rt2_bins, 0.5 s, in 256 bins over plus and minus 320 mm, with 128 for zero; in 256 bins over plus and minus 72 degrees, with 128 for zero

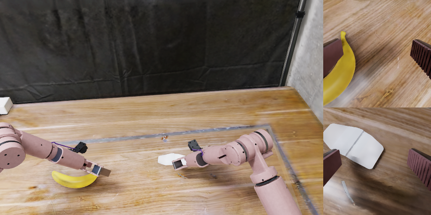R 563 -152 26, 60 23 -77, 36 -93 0, 81. L 513 134 73, 26 -51 -82, -64 -73 25, 81. Camera -18 -33 768, 76 -5 -65, -9 -100 -2

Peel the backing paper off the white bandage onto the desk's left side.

0 128 128 128 128 128 128 2 144 75 138 119 102 106 1
